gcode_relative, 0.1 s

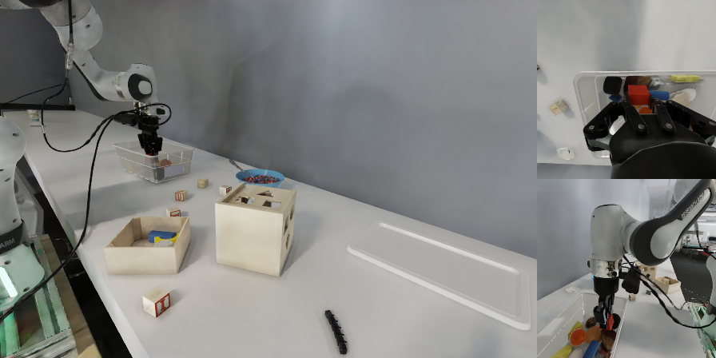R 471 309 81, 1 -1 -100, -13 99 -1, 40. Camera 59 -748 357, 68 66 -32, 70 -71 4

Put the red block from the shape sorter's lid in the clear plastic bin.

G91 G1 X-1.1 Y-0.6 Z-2.5 A0.0 B0.0 C0.0 S0.1
